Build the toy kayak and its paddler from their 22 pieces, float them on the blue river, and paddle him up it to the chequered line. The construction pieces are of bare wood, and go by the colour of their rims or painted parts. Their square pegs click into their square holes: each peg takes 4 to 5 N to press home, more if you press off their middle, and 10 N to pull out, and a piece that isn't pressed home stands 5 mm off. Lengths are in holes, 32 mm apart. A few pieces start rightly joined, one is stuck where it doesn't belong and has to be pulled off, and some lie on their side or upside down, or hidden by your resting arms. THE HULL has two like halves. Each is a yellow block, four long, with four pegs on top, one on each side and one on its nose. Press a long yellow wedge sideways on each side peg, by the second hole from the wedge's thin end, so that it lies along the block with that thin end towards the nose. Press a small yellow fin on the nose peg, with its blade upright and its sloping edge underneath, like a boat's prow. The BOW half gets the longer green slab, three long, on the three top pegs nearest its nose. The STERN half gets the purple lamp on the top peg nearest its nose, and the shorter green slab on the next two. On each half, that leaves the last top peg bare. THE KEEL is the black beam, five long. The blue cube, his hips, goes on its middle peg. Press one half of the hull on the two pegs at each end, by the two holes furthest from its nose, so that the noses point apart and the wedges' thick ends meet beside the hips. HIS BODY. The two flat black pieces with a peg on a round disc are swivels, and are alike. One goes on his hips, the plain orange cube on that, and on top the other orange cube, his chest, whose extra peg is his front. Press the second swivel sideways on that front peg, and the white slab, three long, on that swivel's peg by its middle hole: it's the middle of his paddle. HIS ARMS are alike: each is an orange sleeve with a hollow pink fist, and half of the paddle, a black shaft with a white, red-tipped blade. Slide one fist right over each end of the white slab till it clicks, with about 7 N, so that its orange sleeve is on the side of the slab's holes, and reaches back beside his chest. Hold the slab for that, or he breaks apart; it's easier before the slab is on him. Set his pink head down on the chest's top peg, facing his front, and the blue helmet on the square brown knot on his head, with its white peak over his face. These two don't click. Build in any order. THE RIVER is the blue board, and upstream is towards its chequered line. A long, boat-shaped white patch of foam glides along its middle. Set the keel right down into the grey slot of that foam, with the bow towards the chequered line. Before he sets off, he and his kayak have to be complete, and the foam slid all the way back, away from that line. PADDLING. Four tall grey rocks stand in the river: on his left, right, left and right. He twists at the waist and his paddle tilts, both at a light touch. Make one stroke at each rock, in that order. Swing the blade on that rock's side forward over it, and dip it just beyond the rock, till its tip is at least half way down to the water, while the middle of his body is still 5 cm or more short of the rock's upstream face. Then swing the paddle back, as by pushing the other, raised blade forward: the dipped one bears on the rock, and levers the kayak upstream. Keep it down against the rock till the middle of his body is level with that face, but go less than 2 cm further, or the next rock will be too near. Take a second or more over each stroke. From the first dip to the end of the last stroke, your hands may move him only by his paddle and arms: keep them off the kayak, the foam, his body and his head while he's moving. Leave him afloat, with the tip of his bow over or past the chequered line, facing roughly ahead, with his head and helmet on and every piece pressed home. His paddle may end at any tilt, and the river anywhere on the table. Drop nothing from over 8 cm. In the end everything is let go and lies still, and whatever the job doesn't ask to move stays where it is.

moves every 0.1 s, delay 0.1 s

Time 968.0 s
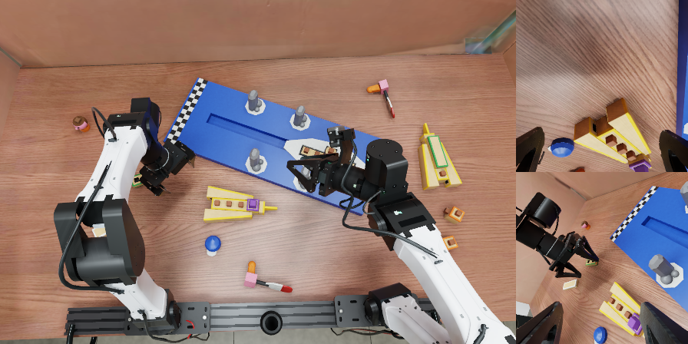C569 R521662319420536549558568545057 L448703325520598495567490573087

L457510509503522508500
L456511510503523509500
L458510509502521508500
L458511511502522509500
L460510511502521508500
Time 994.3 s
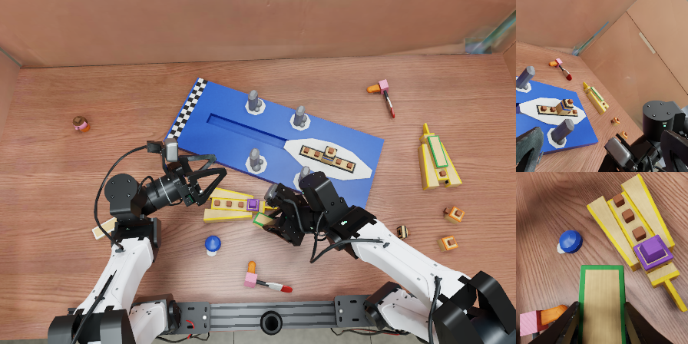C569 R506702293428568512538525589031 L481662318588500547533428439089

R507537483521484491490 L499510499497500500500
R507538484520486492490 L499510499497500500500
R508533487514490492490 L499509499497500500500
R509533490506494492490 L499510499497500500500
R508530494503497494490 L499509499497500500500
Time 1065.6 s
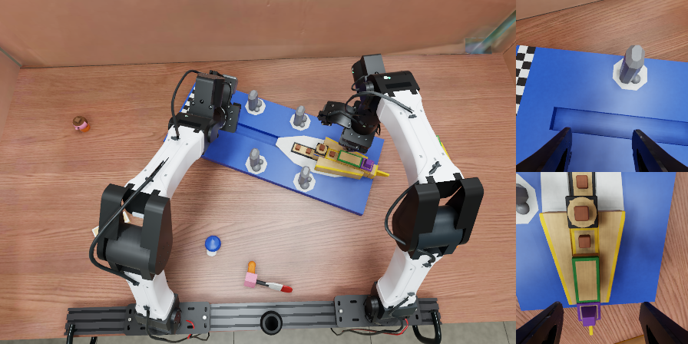C569 R559690345498600509539492592057 L485693374520574564596498472047

R498520494494499499500 L523502524501504500500
R497518495494499499500 L526500528502505500500
R497516497495499500500 L531501535503506499500
R497515497496499500500 L524503524501506500500
R497514497496499500500 L524492513503506499500
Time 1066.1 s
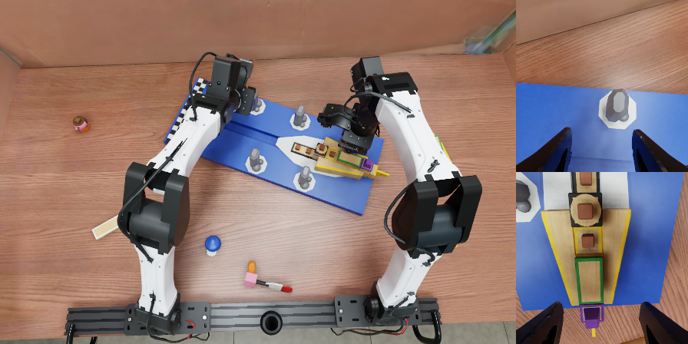C569 R559691344498600508539494592057 L492694385523573565595498469047

R497514497496499500500 L527477508506507497500
R497514497496499500500 L526474506506507496500
R497513497496499500500 L517494504503505498500
R497513497496499499500 L506513503500503500500
R497513497496499500500 L501523503498502501500
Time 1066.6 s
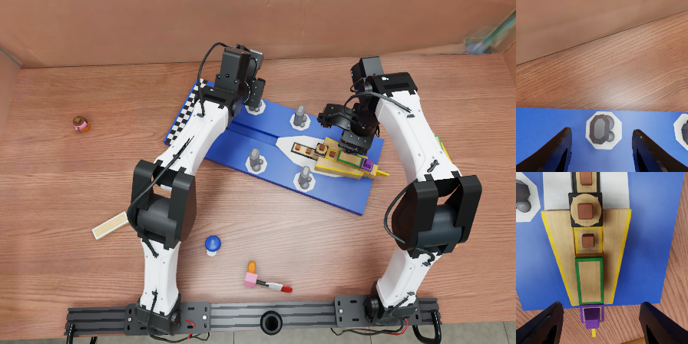C569 R559692344498600508539494592057 L498689388527568568594498465047

R497513497496499500500 L501524501497502501500
R497513497496499500500 L500525500496502501500
R497513497496499500500 L500523499497501501500
R497513497496499500500 L499523499497501501500
R497512497497499500500 L498523499497501502500
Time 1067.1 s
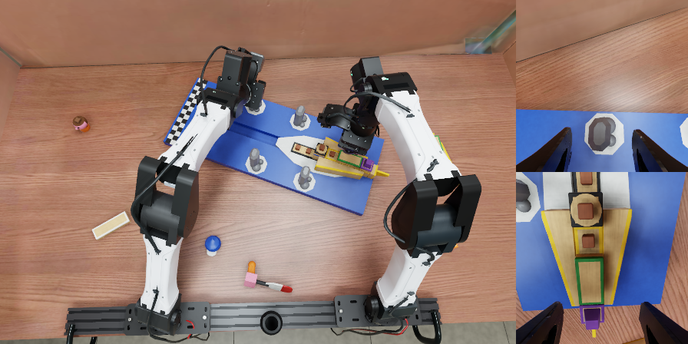C569 R559693344499600506539495592057 L498694388526569567594498465047

R498509498 L497524499496501502500
R498504500 L496523499496501502500
R499502500 L496522499497501502500
R498502500 L496520499497500501500
R499502500 L495517499
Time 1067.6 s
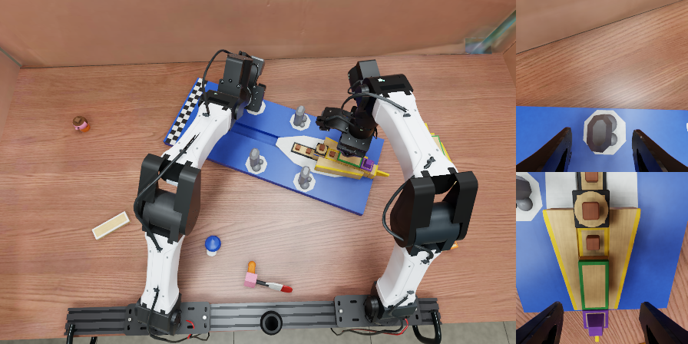C569 R559695343499600504538496592057 L498697388526571566594499465047

L496516499
L496515499
L496514499
L496513499
L496513499
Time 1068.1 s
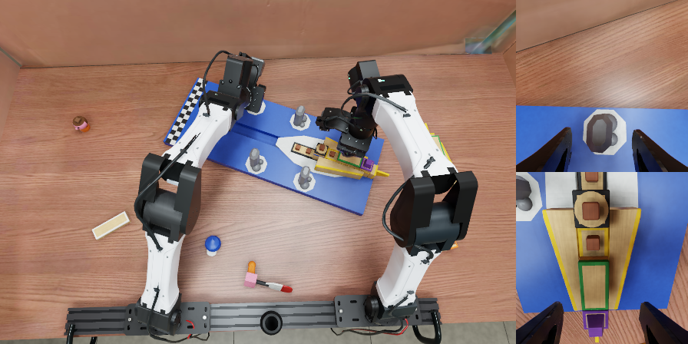C569 R559695343499600505538496592057 L498698388526571566594499465047

L496514499
L496513499
L496512499
L496509499
L496509499
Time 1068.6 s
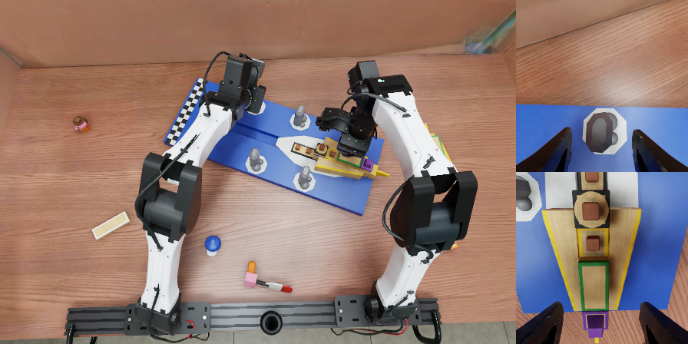C569 R559695343499600505538496592057 L498699388525572565594499465047

L496509500
L496508500
L496508500
L496508500
L496508500
L496508500
L496508500
L496507500
L498505499
L500503499
L500503499
L500502499
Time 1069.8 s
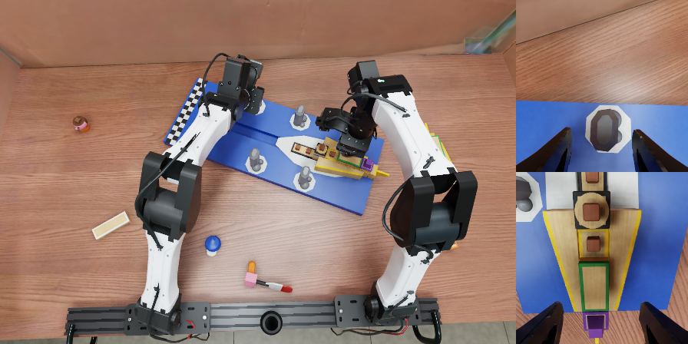C569 R559695343498600505538496592057 L497701388525572564594499466047

L500502499
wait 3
L503512502501501500500
L505521505502502499500
L504523503
L510518496498503500500
L516506493499504499500
L517497495500504498500
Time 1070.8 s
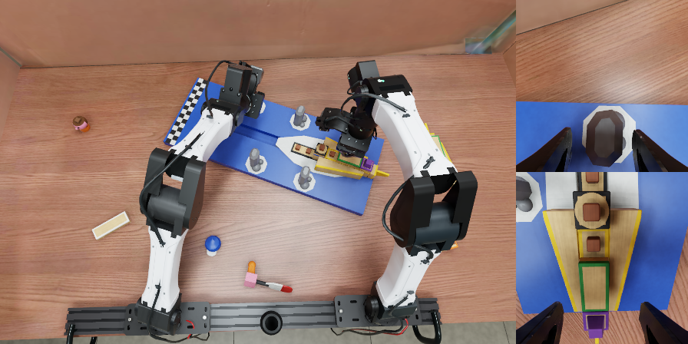C569 R559695343498600505538496592057 L497708389526571565593499465047

L511501497500503499500
L508504499
L506506500500501500500
L504508500
L503508500
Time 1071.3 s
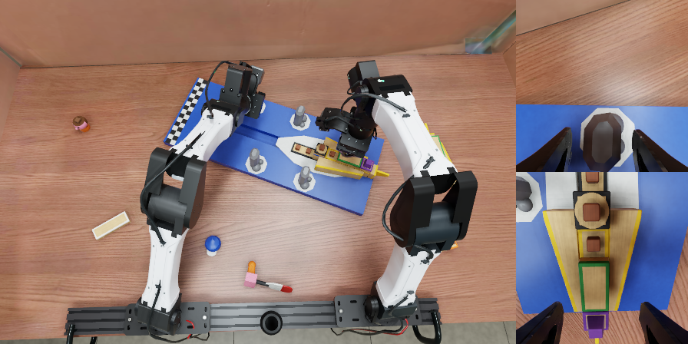C569 R559695343498600505538496592057 L498709390526571565593498464047

L502508501500500500500
L502508501
L501507500
L501505499
L501502499
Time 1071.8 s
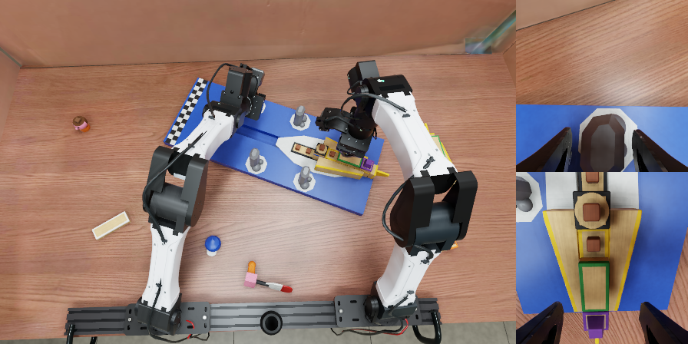C569 R559695343498600505538496592057 L498711390526571565593498464047

hold
hold
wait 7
L501501500500500500462
L501501500500500500462
L501501500500500500483
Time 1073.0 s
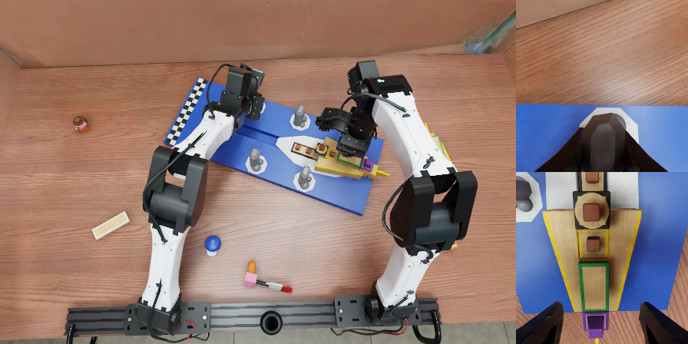C569 R559695343498600505538496593057 L498711390527571565593498464024

L501501500500500500486
L501501500500500500486
L501501500500500500486
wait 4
L490495503501497502490
L480489507503494503490
L472487505503491503490
L464485503503489504490
L462486499503488504490
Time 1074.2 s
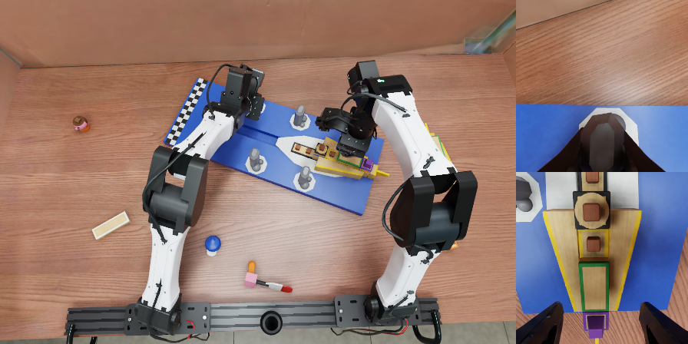C569 R559695343498600505538496593057 L498711390527570566593499464024

L460486496502487504490
L458487493501486504490
L458487492500486504490
L459488492500486504490
L460489492500486504490
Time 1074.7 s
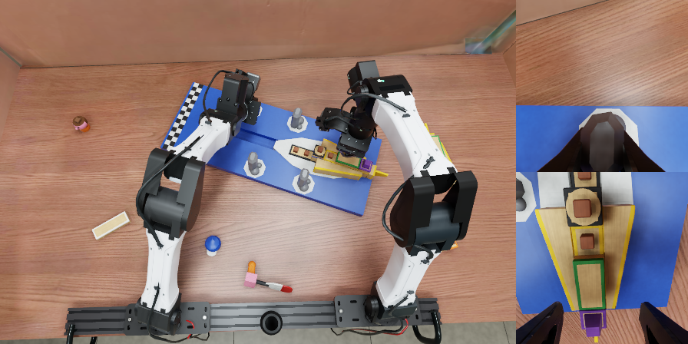C569 R559695343498600505538496593057 L494711386525569568594499467024

L460489491500486504490
L460490490500486504490
L461490489500486504490
L461490489500486504490
L462491489500486504490
